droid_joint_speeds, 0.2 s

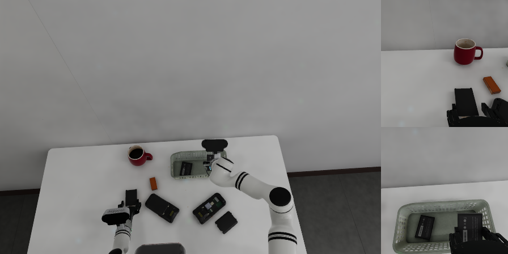R joints 74 90 28 58 68 -54 -119, 516 -132 135, 43 0 -90, -1 -100 -1, 52. L joints -2 -96 -34 -104 29 57 97, 364 243 64, 74 5 -67, 8 -100 0, 61. Camera 71 -19 1275, 49 -1 -87, -3 -100 0

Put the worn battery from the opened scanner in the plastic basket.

[0.00, 0.02, 0.00, -0.11, 0.01, 0.09, -0.20, 0.34, 0.00, 0.00, 0.00, 0.00, 0.00, 0.00, 0.00, 0.00]
